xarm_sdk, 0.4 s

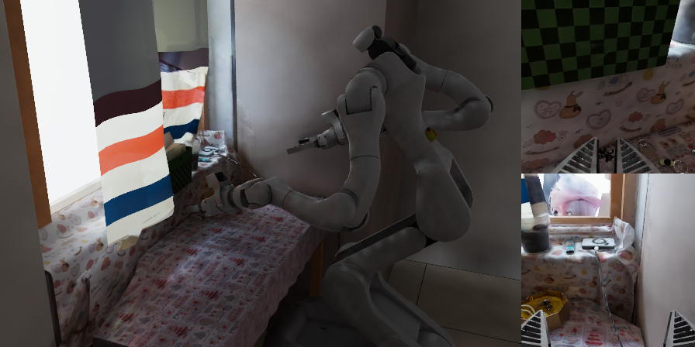R 334 -275 217, 93 -4 -37, -4 -100 1, 119. L 571 132 85, 84 -34 -42, -38 -93 0, 16. Camera -281 1666 847, 34 -87 -34, -93 -36 0
right.set_servo_cartesian([333.8, -275.4, 217.0, 178.3, -68.2, -0.9])
right.set_gripper_position(842)
left.set_servo_cartesian([571.3, 131.6, 85.0, -179.3, -64.9, -22.9])
left.set_gripper_position(111)

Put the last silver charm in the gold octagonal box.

left.set_servo_cartesian([571.9, 130.5, 87.3, -179.7, -64.9, -22.6])
left.set_gripper_position(100)
